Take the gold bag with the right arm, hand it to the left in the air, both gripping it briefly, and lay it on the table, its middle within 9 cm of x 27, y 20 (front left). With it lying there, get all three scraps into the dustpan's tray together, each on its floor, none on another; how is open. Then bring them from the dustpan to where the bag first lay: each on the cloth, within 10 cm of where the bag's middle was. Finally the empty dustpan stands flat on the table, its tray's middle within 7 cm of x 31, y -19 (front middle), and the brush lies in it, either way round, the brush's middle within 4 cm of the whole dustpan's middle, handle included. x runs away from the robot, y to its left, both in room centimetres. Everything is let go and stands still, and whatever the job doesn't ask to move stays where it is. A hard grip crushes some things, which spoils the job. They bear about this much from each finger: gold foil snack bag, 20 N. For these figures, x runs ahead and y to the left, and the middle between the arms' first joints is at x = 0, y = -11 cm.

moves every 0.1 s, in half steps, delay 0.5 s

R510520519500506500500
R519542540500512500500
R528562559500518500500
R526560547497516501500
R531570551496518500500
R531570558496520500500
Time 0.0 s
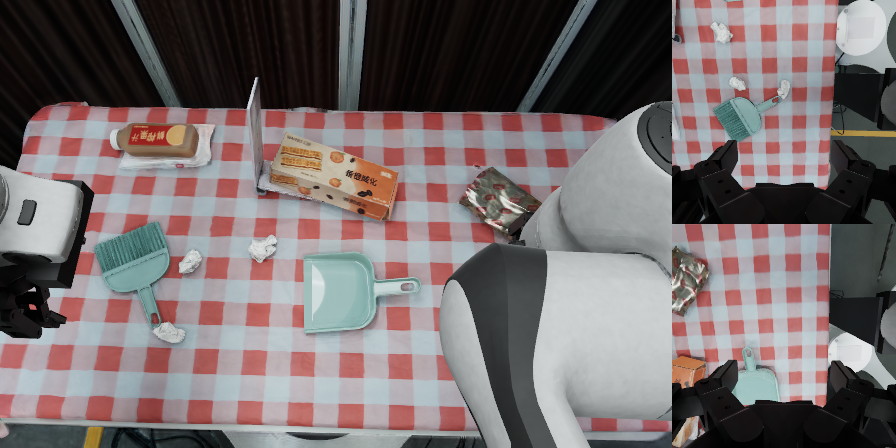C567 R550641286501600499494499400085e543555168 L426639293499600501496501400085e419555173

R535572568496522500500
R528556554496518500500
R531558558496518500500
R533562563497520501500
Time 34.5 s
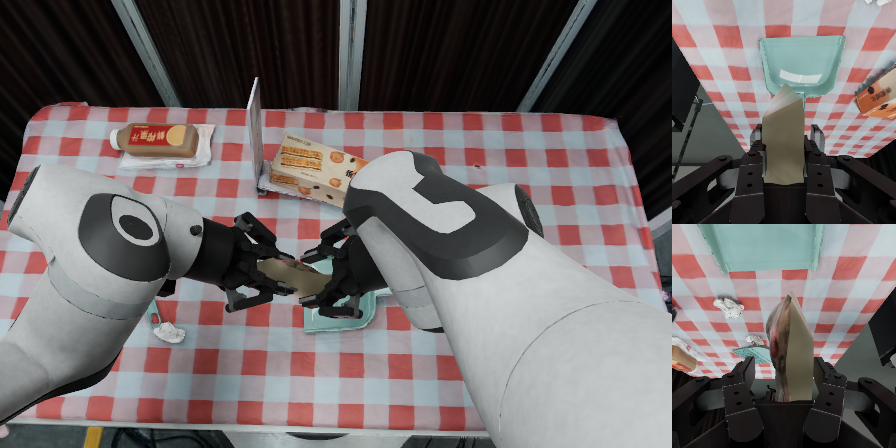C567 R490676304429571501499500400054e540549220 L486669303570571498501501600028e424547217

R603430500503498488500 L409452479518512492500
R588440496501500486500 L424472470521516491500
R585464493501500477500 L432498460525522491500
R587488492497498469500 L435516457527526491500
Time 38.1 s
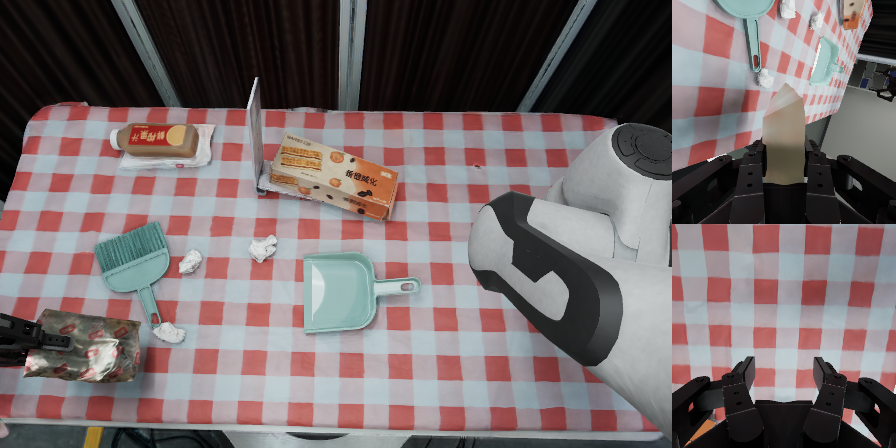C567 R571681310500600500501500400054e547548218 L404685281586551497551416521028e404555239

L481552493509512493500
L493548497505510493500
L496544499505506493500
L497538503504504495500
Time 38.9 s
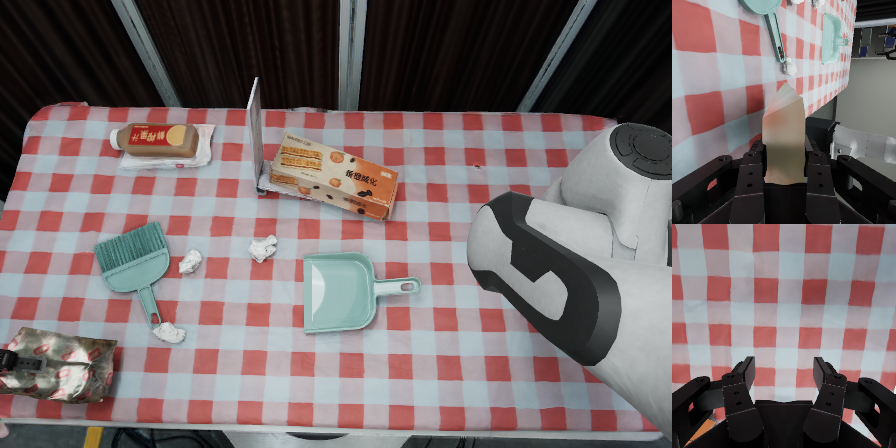C567 R571681310500600500501500400054e548548218 L391695277587549492549413498028e396564253

L498532510508498497500
L498528510508498497500
L498522510508498497500
L499518513507498499500
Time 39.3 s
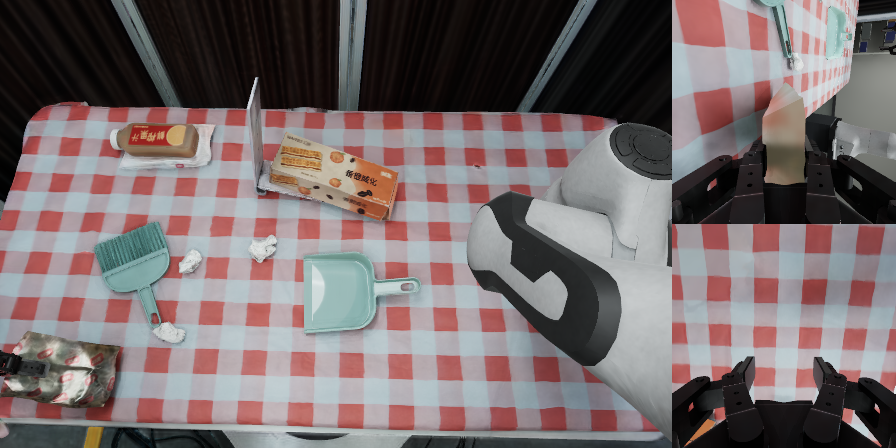C567 R571681310500600500501500400054e548548218 L391699276587548489548412498028e394567257

L499516513507498499500
L501514513507498499500
L501514509505498498500
L500512504
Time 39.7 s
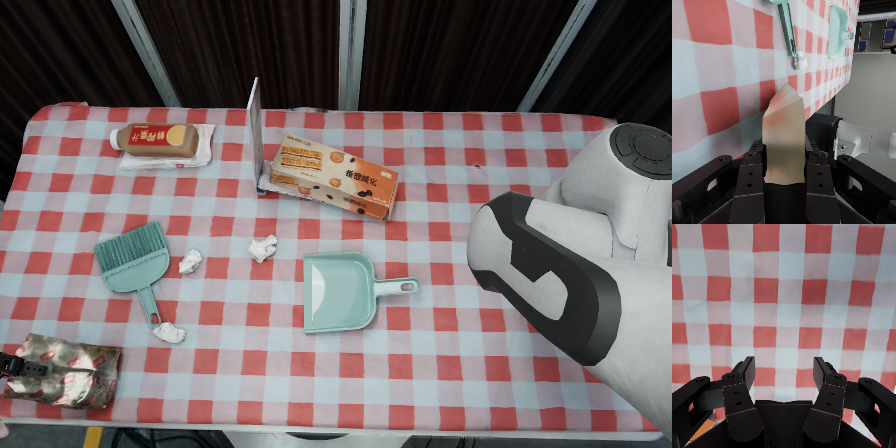C567 R571681310500600500501500400054e548548218 L391701275587547489548412498028e394569258

L499508502
hold
hold
L500494500
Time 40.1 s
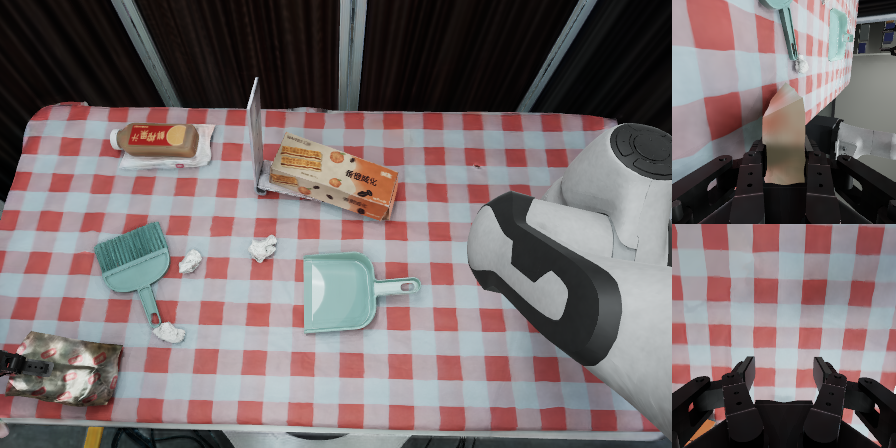C567 R571681310500600500501500400054e548548218 L391702277588547491547412497028e393570259

L500494500
L500494500
L501494498
L503494499
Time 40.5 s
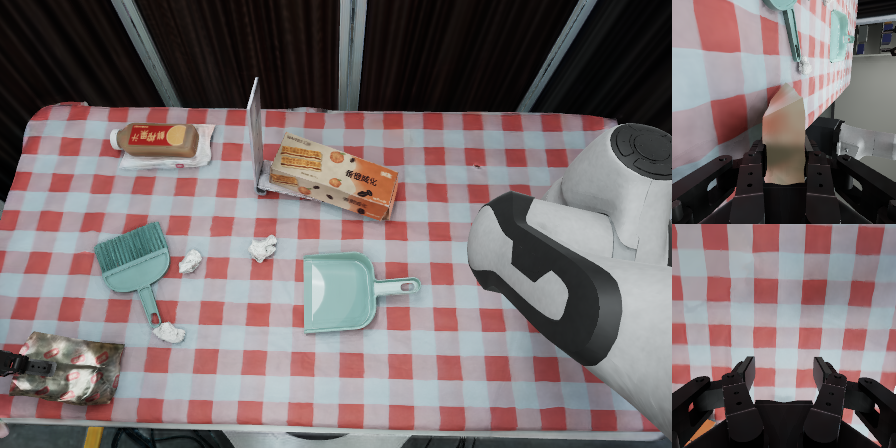C567 R571681310500600500501500400054e548548218 L391704277588547492547412496028e393571260

L503494499
L503494499
L503494499
L503494499
L503494499
L503494499
L503494499
L501496498
L501496498
hold
L501500496
L501500496
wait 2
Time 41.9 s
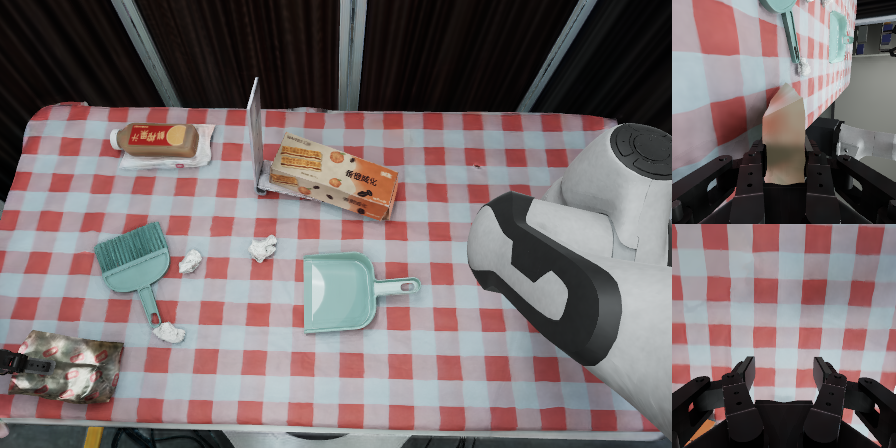C567 R571681310500600500501500400054e548548218 L391703277588547492547412496028e393571260

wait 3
L498500499499502502540
L498500499499502502540
L499500497499502502540
L499502497499502502538
L499502497500502500526
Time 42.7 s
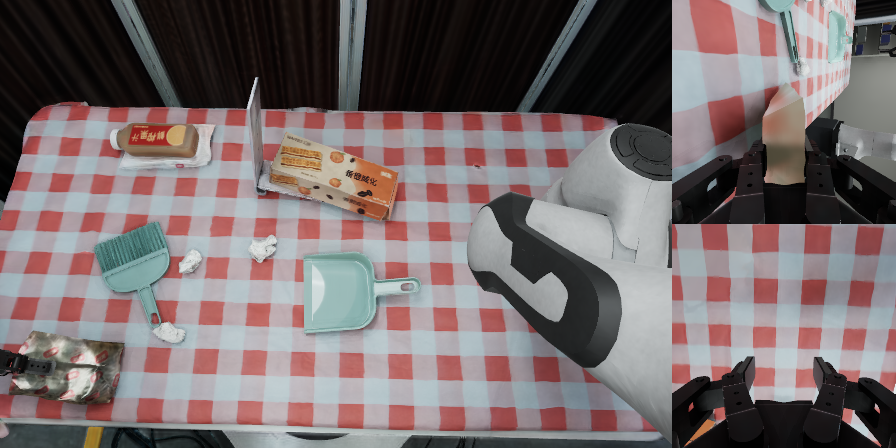C567 R571681310500600500501500400054e547548218 L391703277588547492546411496028e393571260

L500502496500502500513
L499502497
hold
hold
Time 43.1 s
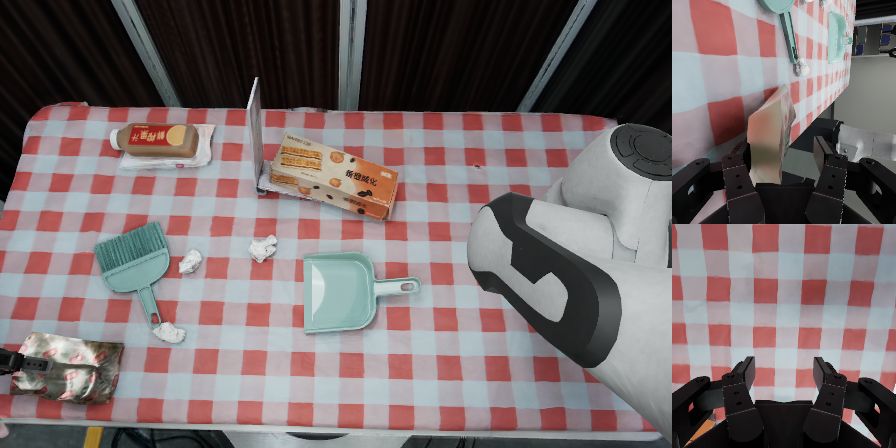C567 R571681310500600500501500400054e547548218 L391703277588547492546412496054e393571260

hold
hold
hold
hold
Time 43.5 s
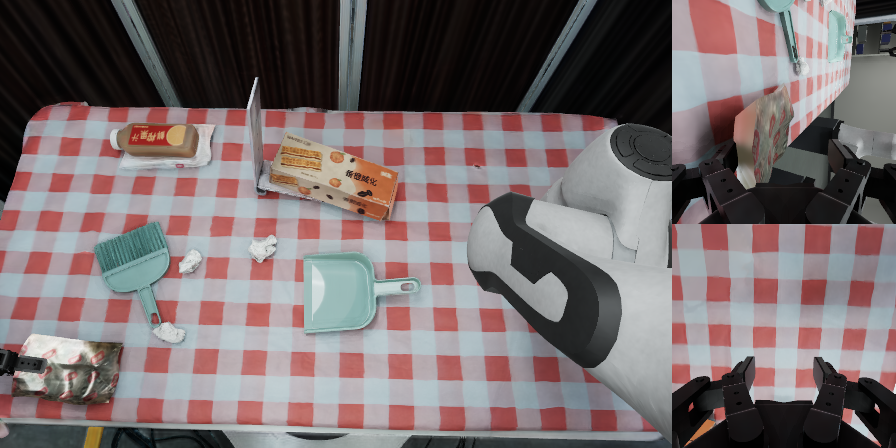C567 R571681310500600500501500400054e547548218 L391703277588547492546412496080e393571260

hold
L469502503
L439502506
L437502507
L424496508500500500500
L417490508497500501500
L440456510497500512500
L463424513499500525500
L512428530504508532472
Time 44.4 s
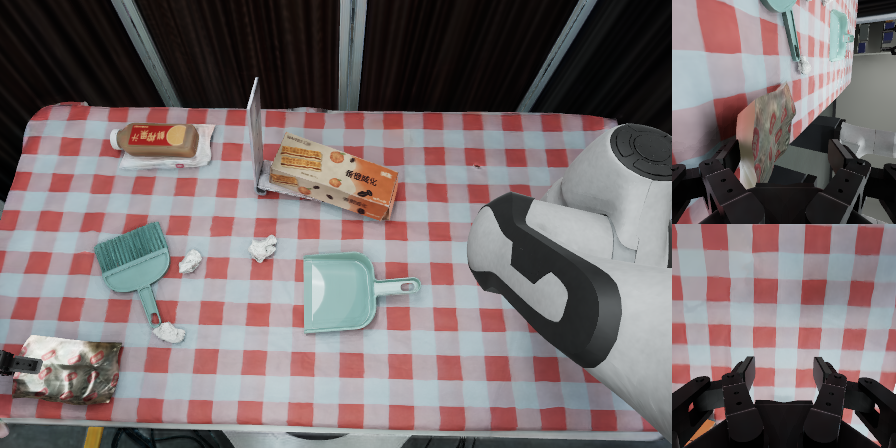C567 R571681310500600500501500400054e547548218 L388702277587548492548412495080e392571259

L552438549510514539472
L567458544512514530473
L582482542510514528489
L584500538510516528500
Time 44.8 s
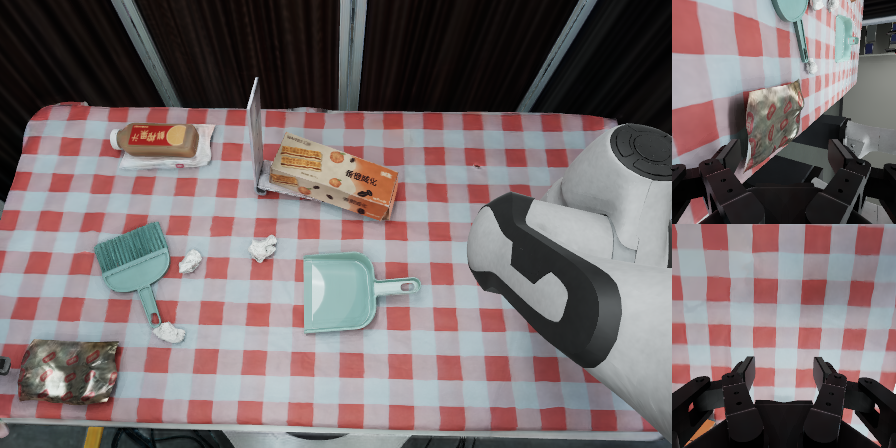C567 R571681310500600500501500400054e547548218 L377700277585552492552415495080e390570257

L577512535511514526500
L580512538510516528500
L582510543510516528500
L575506543510516528500
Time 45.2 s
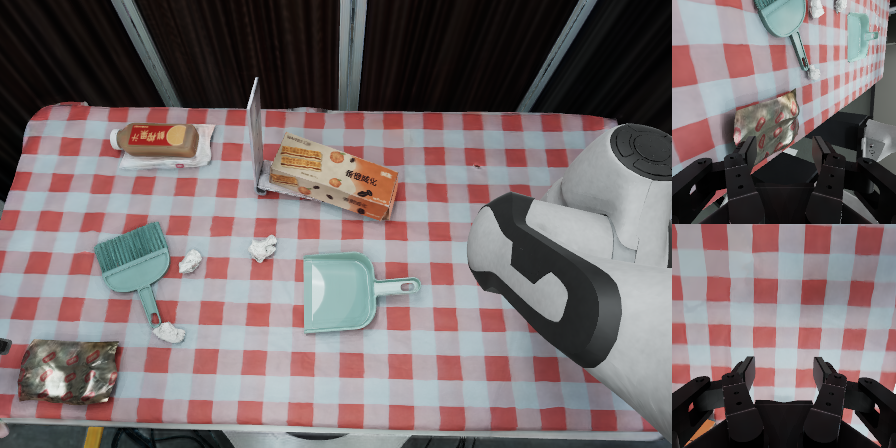C567 R571681310500600500501500400054e547548218 L378692283576565490564424489052e398561249

L579504544512516529500
L578504546512516529500
L574504540511514526500
L576504541510516528500
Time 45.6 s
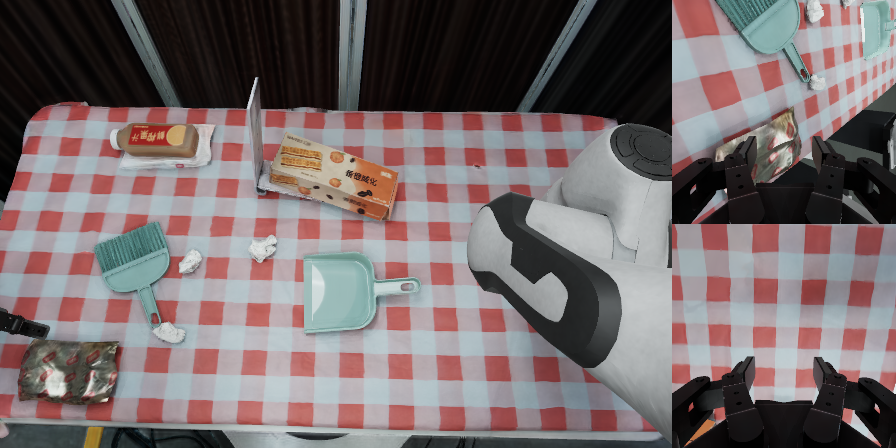C567 R571681310500600500501500400054e547548218 L390693291563576488573436477051e407555242

L575506543512516529500
L570508541510516528500
L574508542510516528500
L575510543510516528500
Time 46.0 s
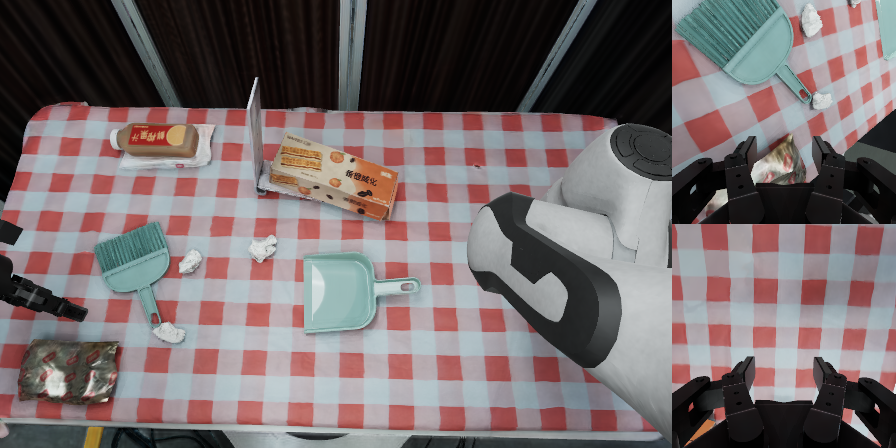C567 R571681310500600500501500400054e547548218 L401695299550586488579449466051e412553238

L570510541511514526500
L574510542510514528500
L570514541510514528500
L565516541509514525500
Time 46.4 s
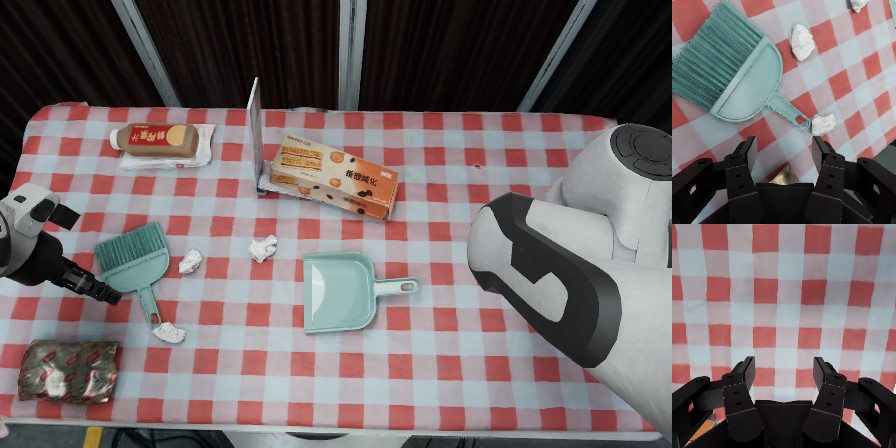C567 R571681310500600500501500400054e547548218 L412696306536593489582463455051e417552236

L547518527506510517500
L537522526504508517500
L527524524502506516500
L526524527502504516500
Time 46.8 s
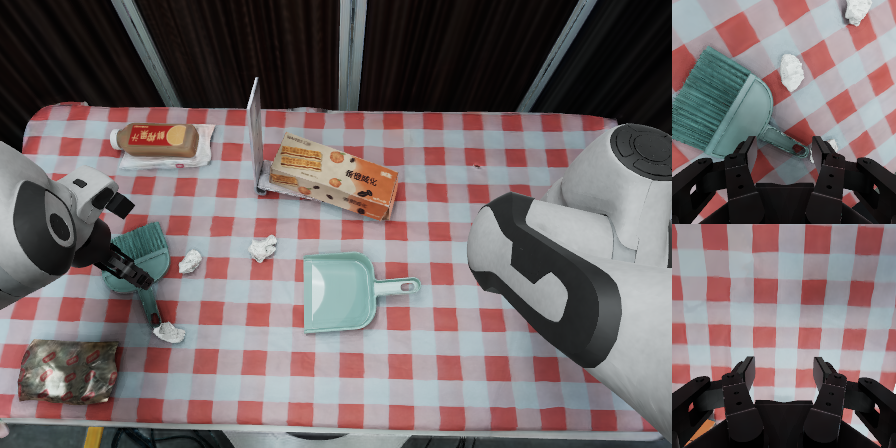C567 R571681310500600500501500400054e547548218 L423696313521598493581479446051e421552236

L528522526501504513500
L526522526500502511500
L523522524501502509500
L520522525501502509500
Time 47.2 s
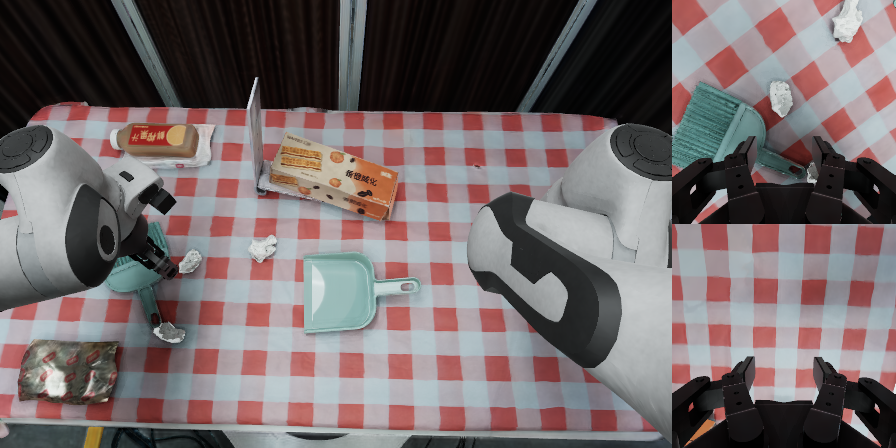C567 R571681310500600500501500400054e547548218 L430696317512599497579488440051e424552237

L519522523501502509500
L519522523501500509500
L516520519499500508500
L510520517
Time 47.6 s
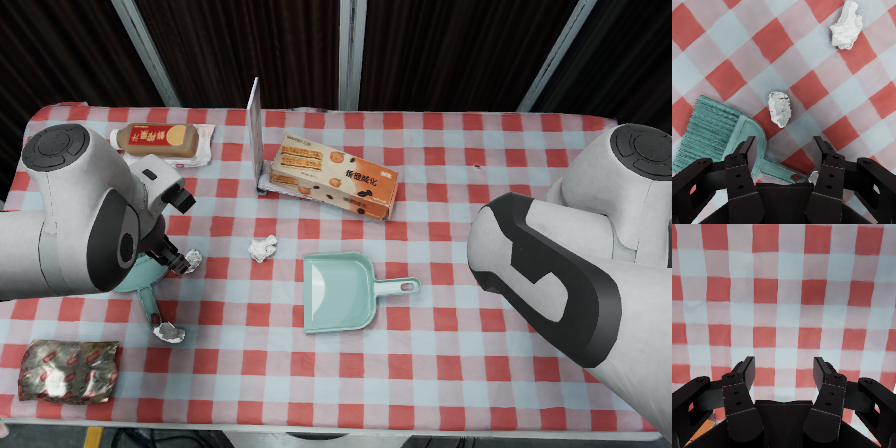C567 R571681310500600500501500400054e547548218 L434696320505600499577495436051e426552238

L505520515
L500518511
L498518510
L499518508
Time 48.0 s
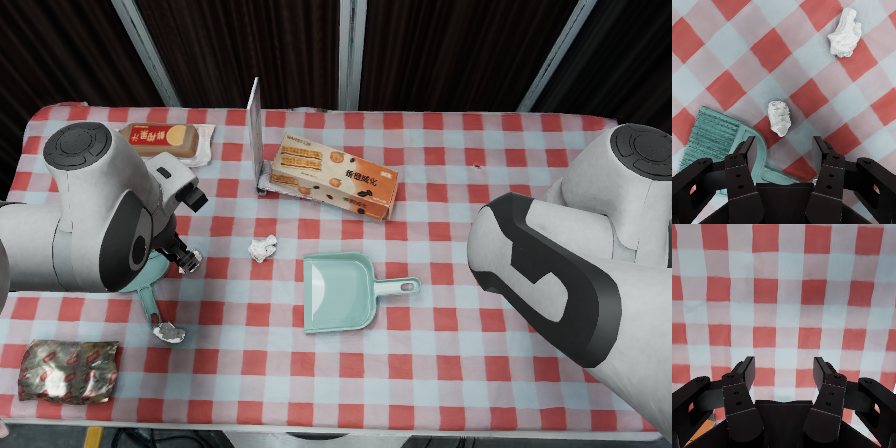C567 R571681310500600500501500400054e547548218 L437697322502600501576499435051e427553239

L499516508
L500512506
L500508504
hold
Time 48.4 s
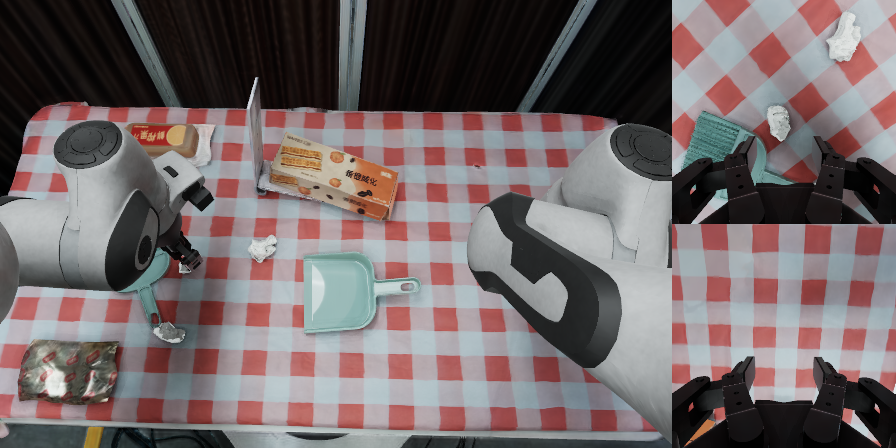C567 R571681310500600500501500400054e547548218 L438697323501600501575500434051e428553240

hold
L499494497
L499494497
L500494496
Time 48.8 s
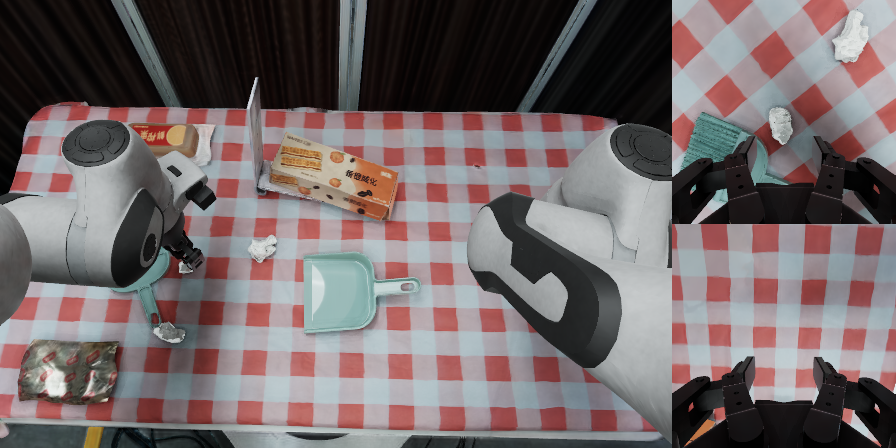C567 R571681310500600500501500400054e547548218 L438699324500600500576500435051e429554243

L501494496
L501494496
L501494496
L501494496
L501494496
L501494496
L501496496
L500498494
L500500494
L500502494
L500502494
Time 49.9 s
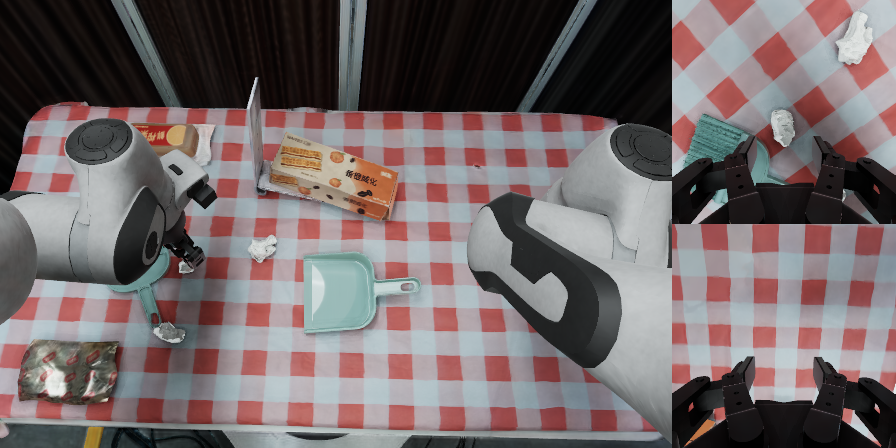C567 R571681310500600500501500400054e547548218 L437700324499600500576500435051e430555243

L500500496
hold
hold
hold
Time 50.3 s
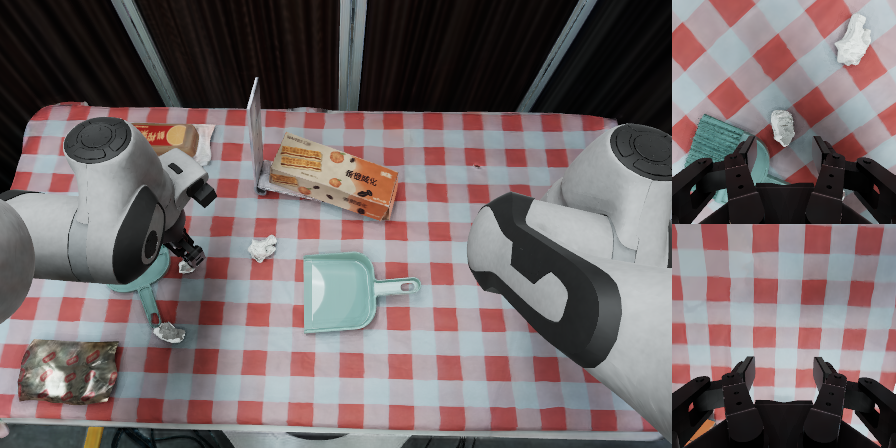C567 R571681310500600500501500400054e547548218 L438699324500600500576500435051e430555243

hold
hold
hold
L501524503
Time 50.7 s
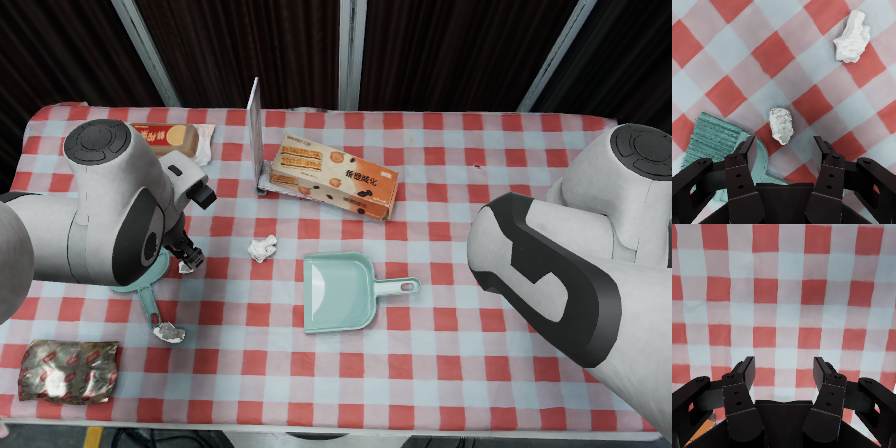C567 R571681310500600500501500400054e547548218 L438699324500600500576500435051e430555243

L501548503
L500564506
L500578511
L500580515
L499574519
L498560521
L497544525
L498532527
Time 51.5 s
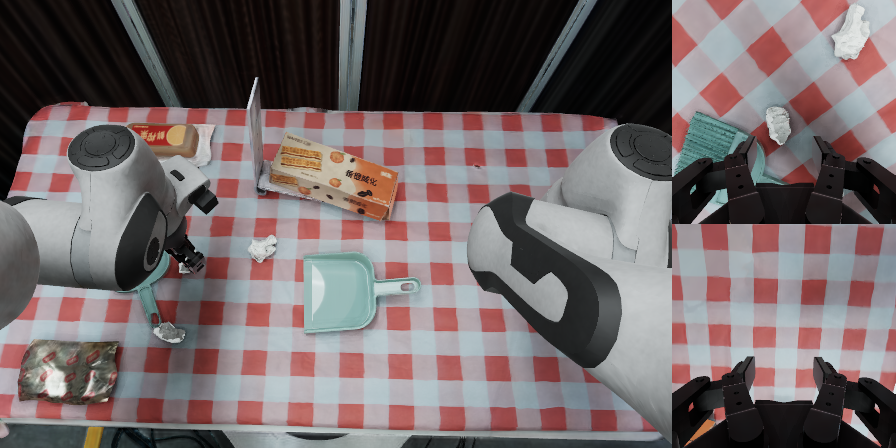C567 R571681310500600500501500400054e547548218 L438702322499600499576500435051e430555244

L498522527
L499520525
L499520523
L500520522
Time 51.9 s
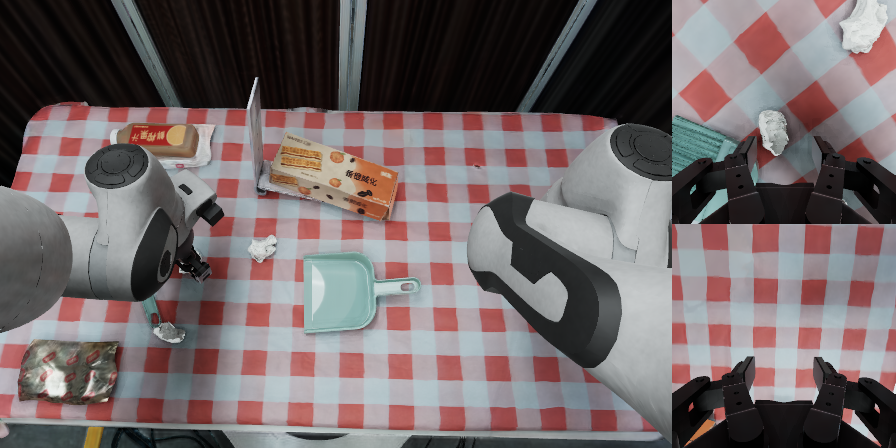C567 R571681310500600500501500400054e547548218 L438709321498600499576500435051e432558250

L499520519
L499516514
L499510508
L500504504501500498460
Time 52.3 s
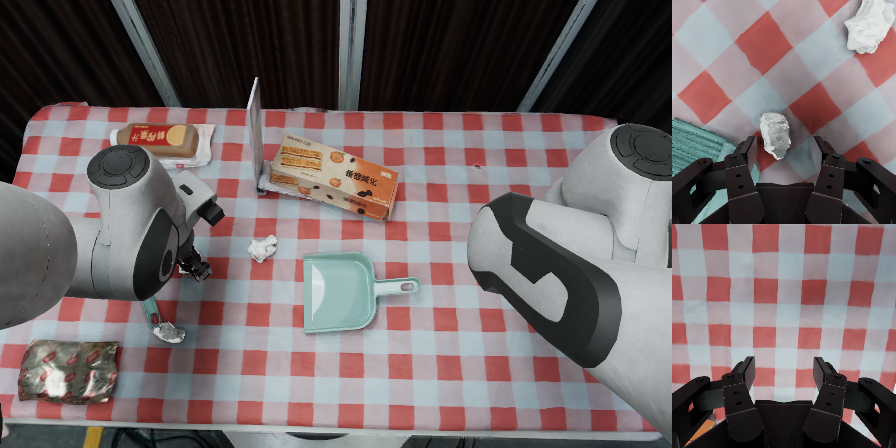C567 R571681310500600500501500400054e547548218 L438711322498600499576500435051e433559251

L502496501501500498460
L501494498501500498460
L500492496500500500466
L500492496500500500474
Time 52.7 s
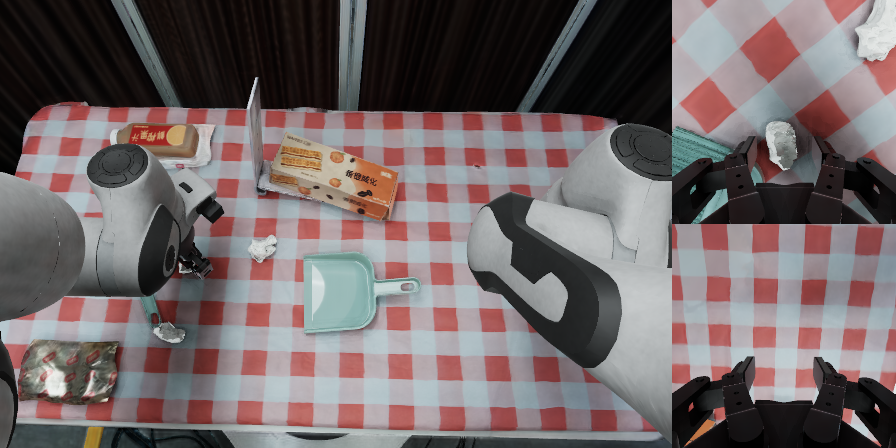C567 R571681310500600500501500400054e547548218 L438713324500600500576500435051e433561254

L500492496500500500474
L500492496500500500474
L500492496
L500492496
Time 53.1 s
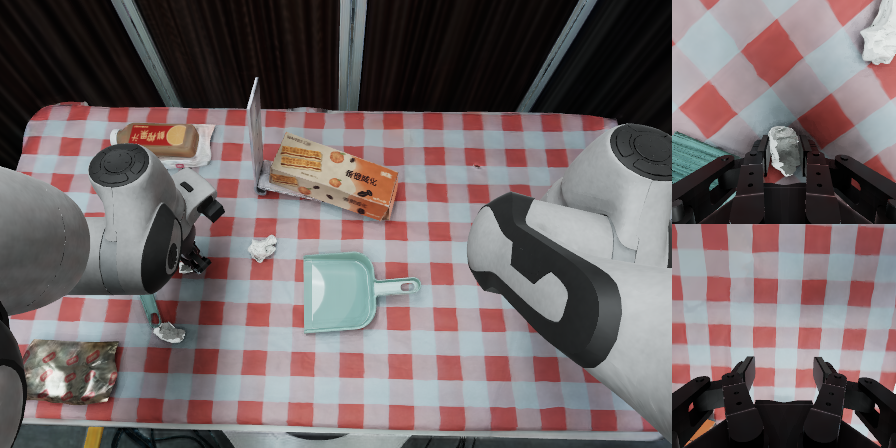C567 R571681310500600500501500400054e547548218 L438714325500600500576500435026e433562255

L500494496
L500496494
L501452492
L504408491
L526390484500508500490
L550386477502514501490
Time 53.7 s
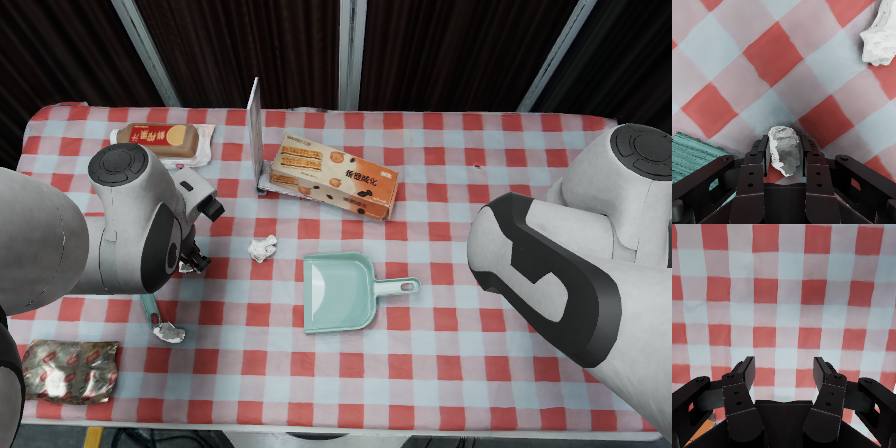C567 R571681310500600500501500400054e547548218 L438714325500600500576500435026e433562255

L574420465501520503490
L586458457500524504490
L592490457499526504490
L566508468499520504490
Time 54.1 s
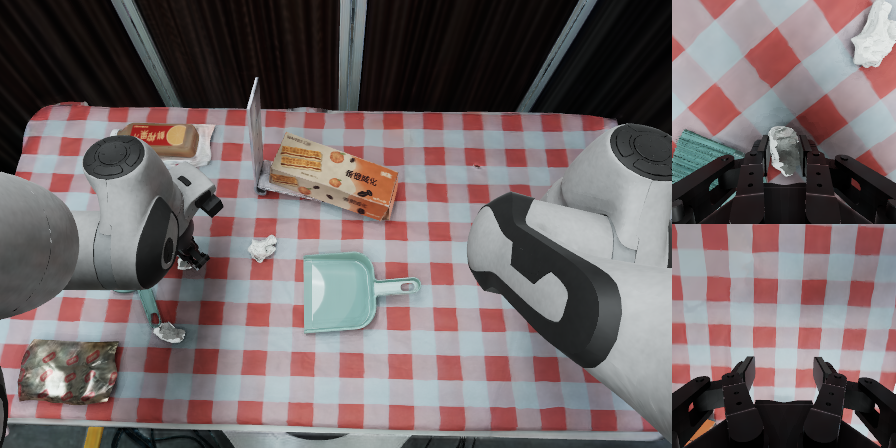C567 R571681310500600500501500400054e547548218 L438708326501600500575499434026e432559251

L565512472498520506490
L567510477500522506490
L579508475500526504490
L566508481500520504490
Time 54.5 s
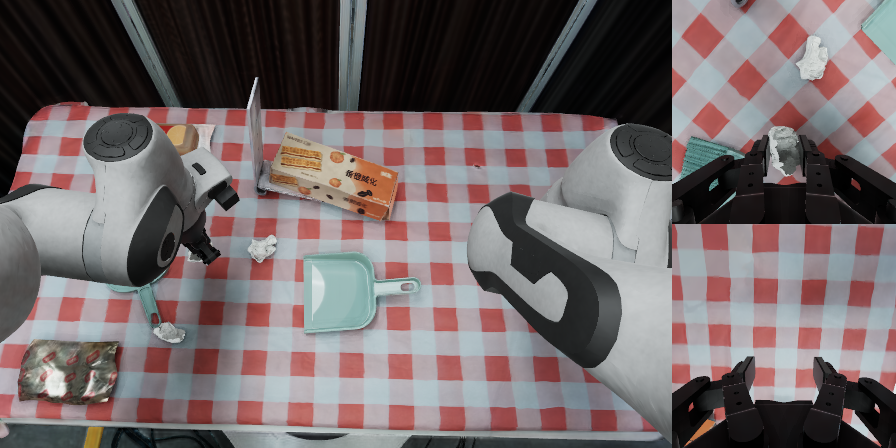C567 R571681310500600500501500400054e547548218 L449695322502600501567499426026e430553239

L570508481500522504490
L574506482500524504490
L583506481500528504490
L569506489500522504490
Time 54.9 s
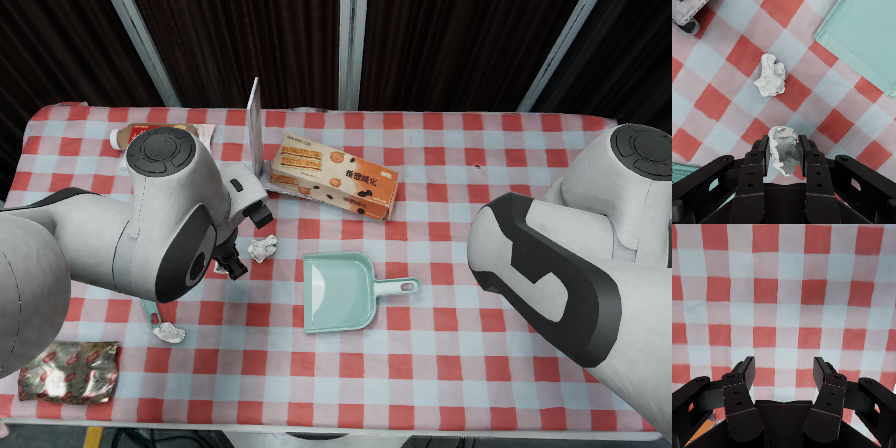C567 R571681310500600500501500400054e547548218 L460695317502600500558499418026e432553237

L573508490500524504490
L576510492500526504490
L586512489500530504490
L572514492499524504490
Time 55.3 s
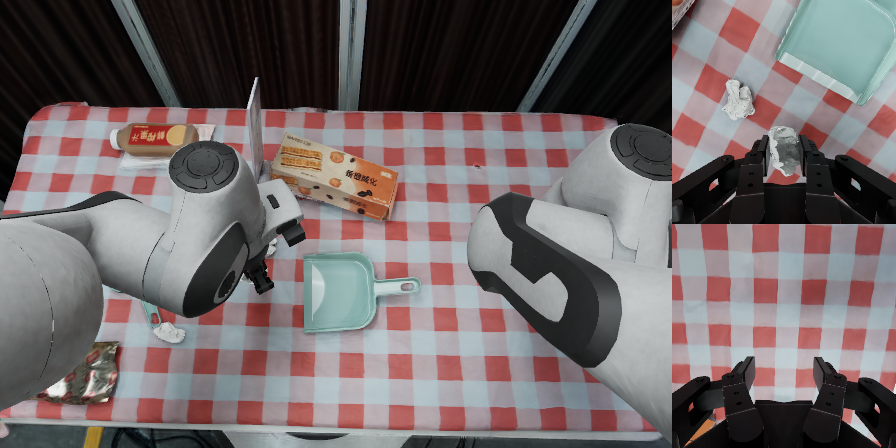C567 R571681310500600500501500400054e547548218 L471695313502600500548499412026e435553236

L576518492498526506490
L580520493498526506490
L590520491500530506490
L577520496500524504490
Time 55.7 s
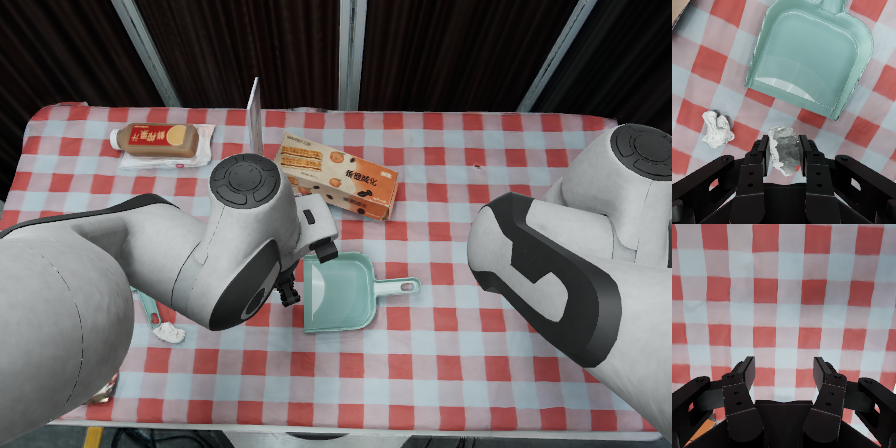C567 R571681310500600500501500400054e547548218 L482694309502600501537500407026e437553235

L578534494500526504490
L573548495499526504490
L565552498499524504490
L550564505499516504490
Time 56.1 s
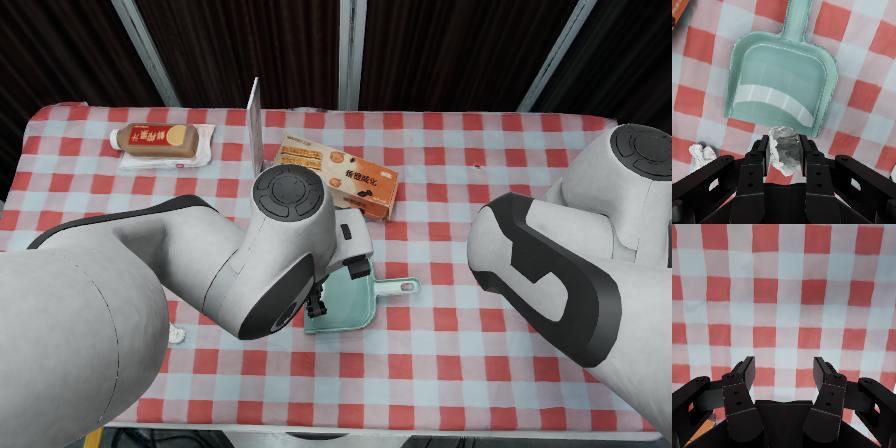C567 R571681310500600500501500400054e547548218 L493693305502600500525500403026e440553235

L534570511500510504490
L522570515501506503490
L517566517
L515556517
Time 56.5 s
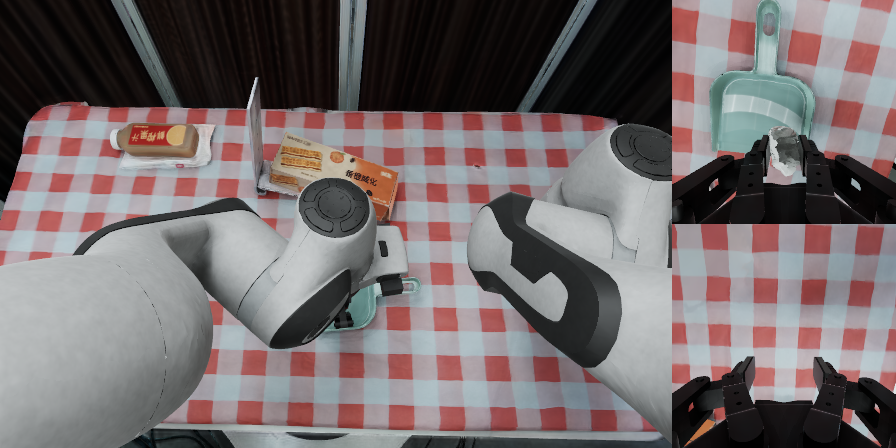C567 R571681310500600500501500400054e547548218 L503695302502600500514500401026e444555237

L515548517
L515542517
L515540517
L513540516
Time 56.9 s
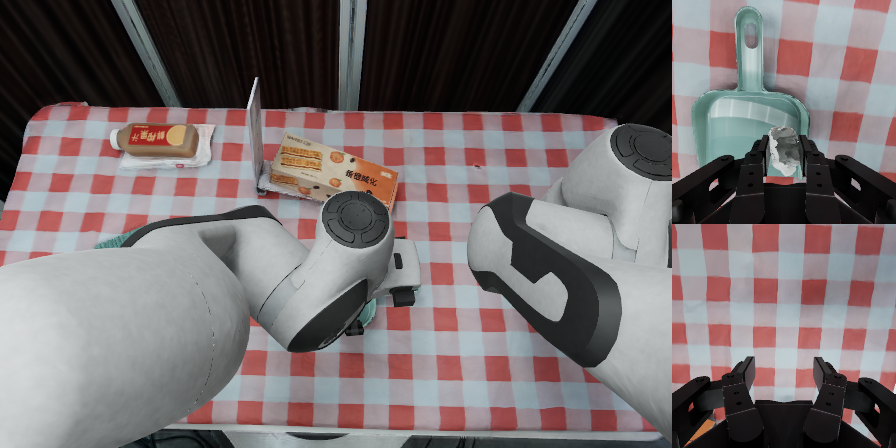C567 R571681310500600500501500400054e547548218 L507701301501600499509499400026e448558241

L513540516
L513536516
L513530516
L513526516
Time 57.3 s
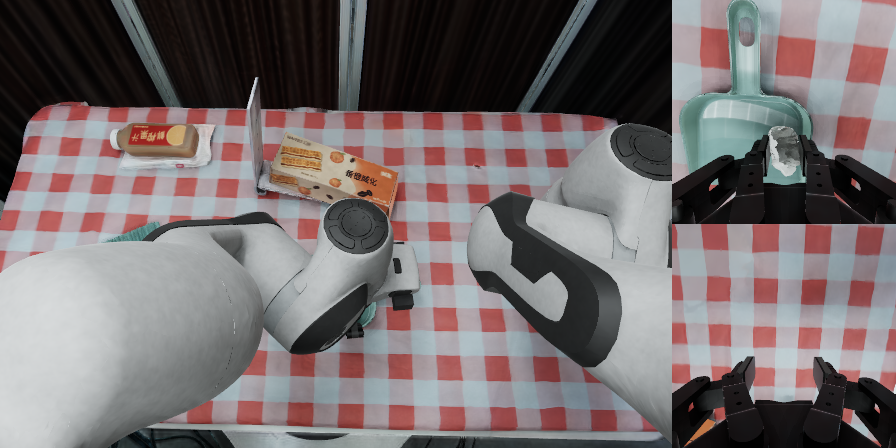C567 R571681310500600500501500400054e547548218 L507706301501600498509498400026e450561244

L513522516
L511522515
L510520513
L507516509
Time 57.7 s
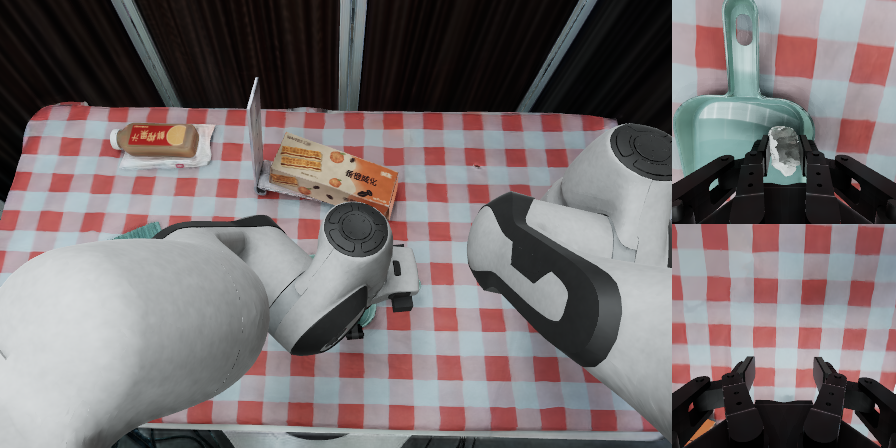C567 R571681310500600500501500400054e547548218 L508708301501600498509498400026e451562245

L505510504
hold
hold
L498492499
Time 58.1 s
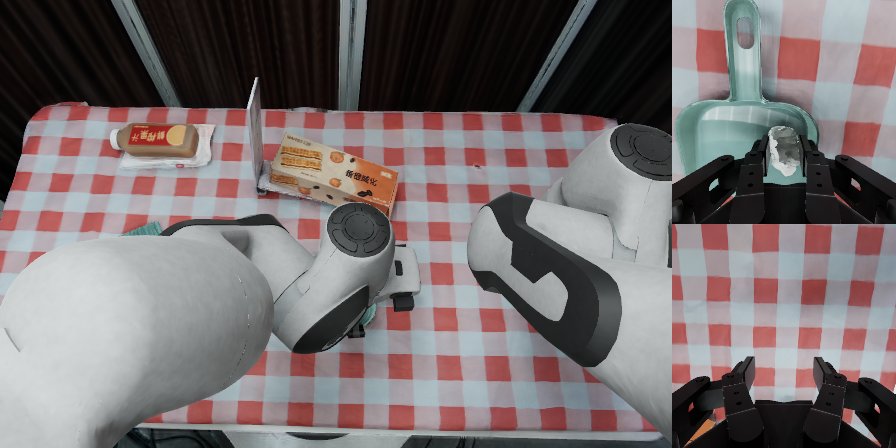C567 R571681310500600500501500400054e547548218 L508709302501600499507499400026e452563246

L496492499
L496494499
L497494497
L497494497
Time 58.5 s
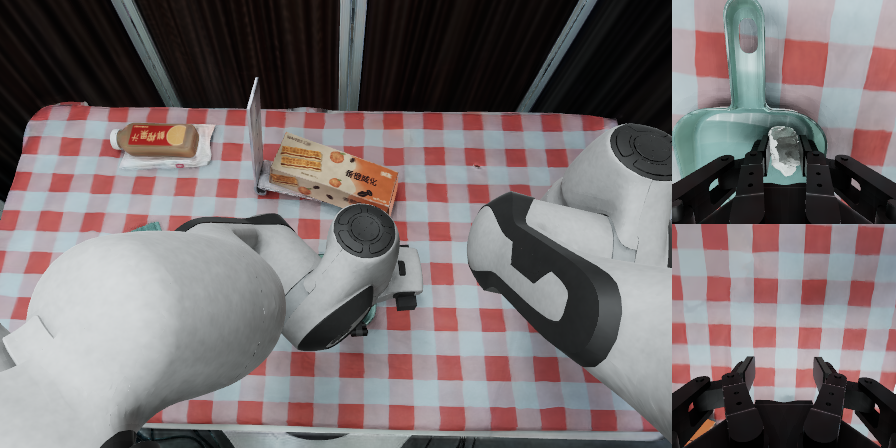C567 R571681310500600500501500400054e547548218 L509712303500600499507499400026e454565248

L497494497
L497494497
L497494497
L495496496
L495498496
L494498493
L496500494
L497500497
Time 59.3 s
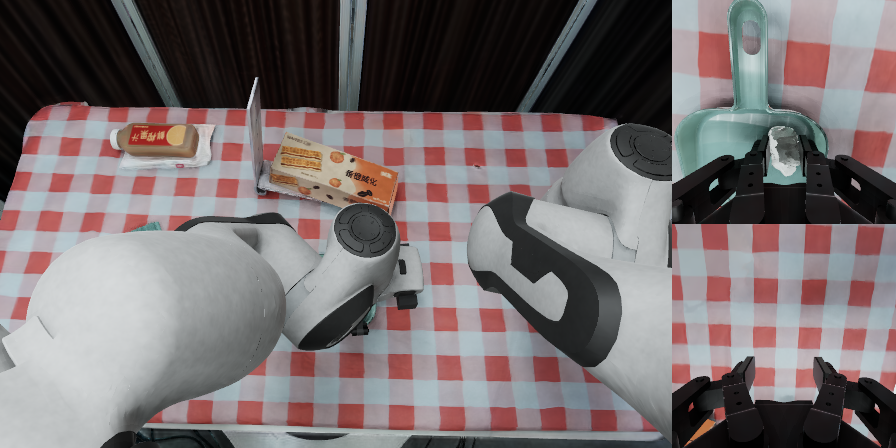C567 R571681310500600500501500400054e547548218 L510712303501600500508500400026e454565248

hold
hold
hold
L500500500500500500514
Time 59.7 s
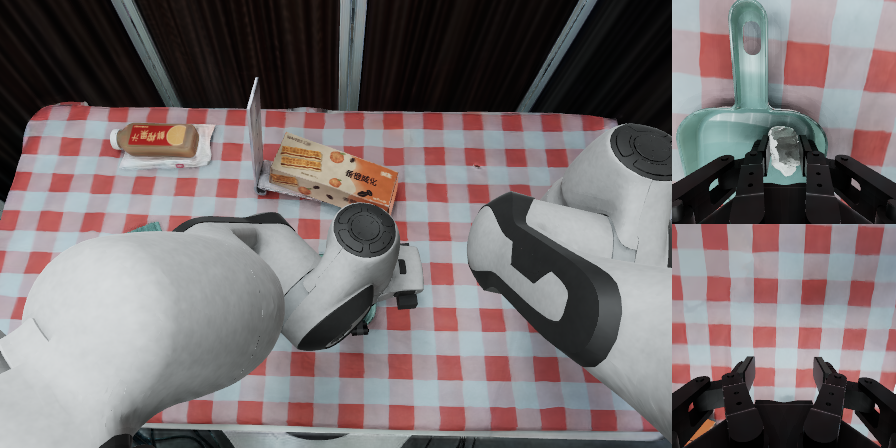C567 R571681310500600500501500400054e547548218 L509711303501600500508500400026e454564248

L500500500500500500510
L500500500500500500510
hold
hold
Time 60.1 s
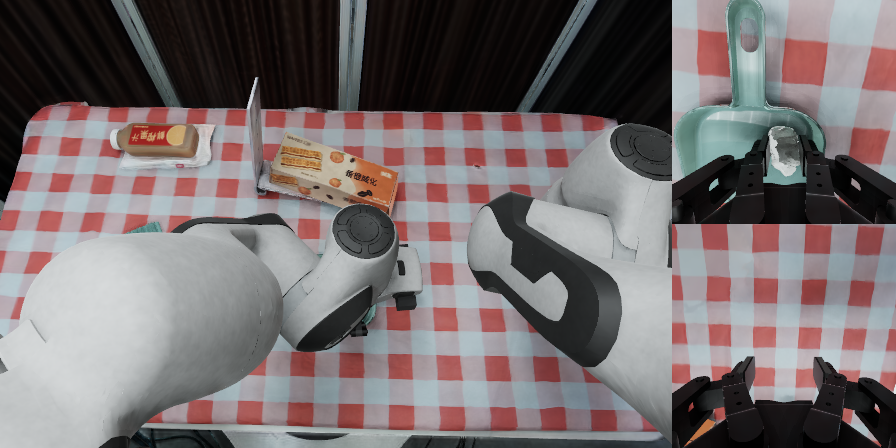C567 R571681310500600500501500400054e547548218 L509711303500600500508500400026e454564247

hold
hold
hold
hold
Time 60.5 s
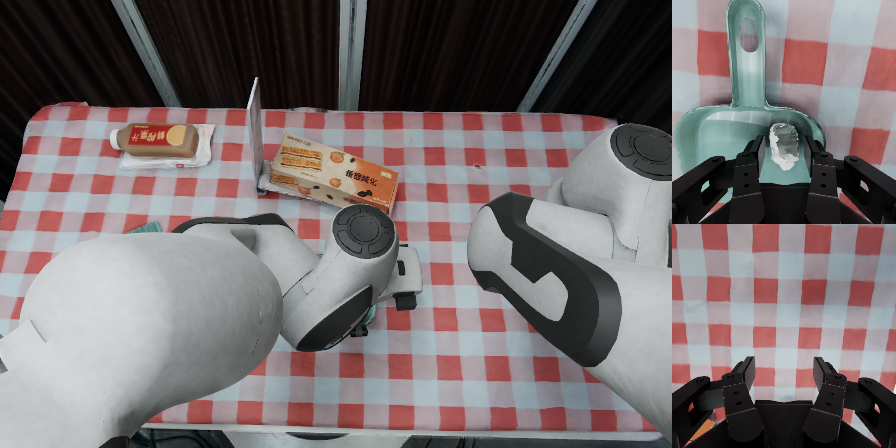C567 R571681310500600500501500400054e547548218 L509711303500600500508500400036e454564247

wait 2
L498456499
L494414498
L468404494500504500515
L440412489500510500515
L435440485500510500514
L417474482498514499500
L410496482498518499500
